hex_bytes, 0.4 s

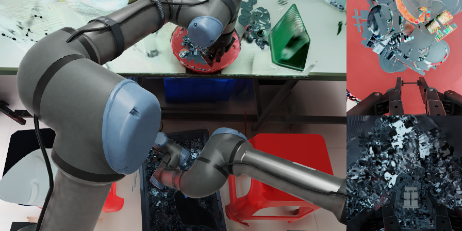R -78 1405 383, 0 100 0, 71 0 70, 46. L 139 721 550, 0 100 0, 82 0 57, 29. Camera 1463, -1 91 42, 100 1 0

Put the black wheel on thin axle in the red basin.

8007F87F97FF7FD8017987FE7FD81C800800800FEE
